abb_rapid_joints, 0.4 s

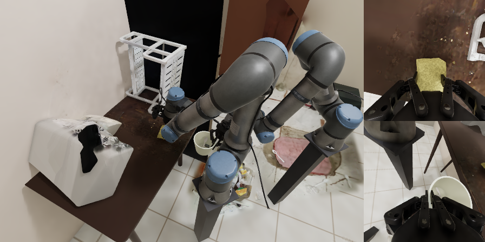R joints -15 -128 -118 8 107 -47, 224 242 -8, -14 57 -81, 83 51 21, 9. L joints -59 -91 -144 -24 94 -21, 383 458 39, 12 16 -98, 79 -61 0, 61. Camera -300 661 905, 62 -27 -73, -39 -92 1
T_ROB_R: MoveAbsJ [-15.4,-127.8,-118.3,8.1,106.5,-46.6], vmax, fine, tool0;
T_ROB_R: g_MoveTo 9.0;
T_ROB_L: MoveAbsJ [-58.8,-91.2,-144.0,-24.1,94.4,-21.3], vmax, fine, tool0;
T_ROB_L: g_MoveTo 61.4;

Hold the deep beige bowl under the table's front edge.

T_ROB_R: MoveAbsJ [-15.7,-124.2,-117.8,4.0,106.8,-46.9], vmax, fine, tool0;
T_ROB_R: g_MoveTo 0.0;
T_ROB_L: MoveAbsJ [-55.5,-94.2,-141.5,-24.5,93.2,-17.8], vmax, fine, tool0;
T_ROB_L: g_MoveTo 21.7;
